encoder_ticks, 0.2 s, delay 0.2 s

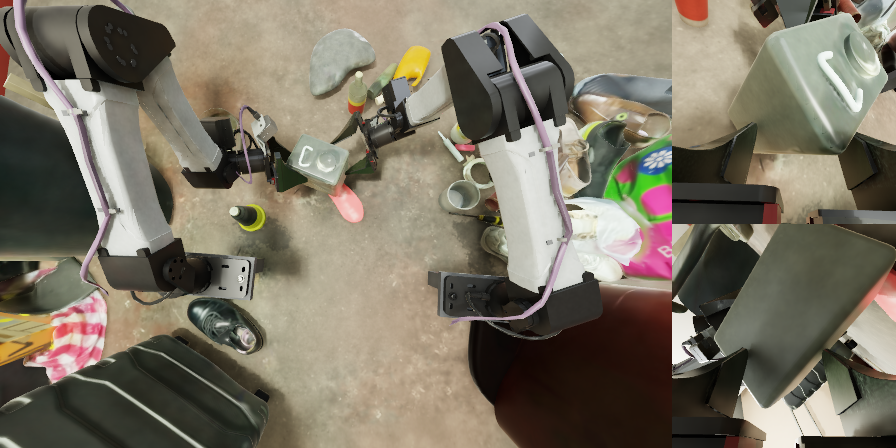R joints 23 166 92 -2 -63 60, 318 30 139, -24 86 -44, -59 -49 -64, 87. L joints 3 154 37 65 66 20, 279 145 146, 31 -89 -33, -78 -43 46, 87. Camera 67 5 741, 11 5 -99, 7 -100 -4
2306,3933,3090,2022,1332,2729,87,2083,3796,2473,2783,2794,2274,87

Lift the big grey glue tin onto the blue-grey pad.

2261,4013,3233,1818,1264,2591,87,2097,3751,2378,2789,2716,2340,87
